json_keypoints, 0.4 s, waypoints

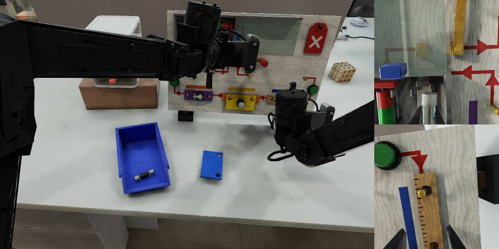R 498 -220 96, 92 -29 -25, -26 0 -97, 37. L 535 -24 237, 90 -34 -27, -28 3 -96, 11. Camera -30 33 483, 74 3 -67, 5 -100 1
{"right": {"points": [386.9, -185.5, 125.5, 505.3, -220.1, 123.1, 490.5, -220.0, 68.1]}, "left": {"points": [427.3, 16.8, 268.8, 531.0, -23.9, 221.7, 539.7, -24.7, 251.7]}}

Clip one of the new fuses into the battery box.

{"right": {"points": [386.7, -185.6, 125.5, 505.2, -220.2, 123.5, 490.2, -220.1, 67.7]}, "left": {"points": [428.9, 16.4, 272.0, 534.9, -24.8, 232.4, 540.2, -25.1, 251.8]}}
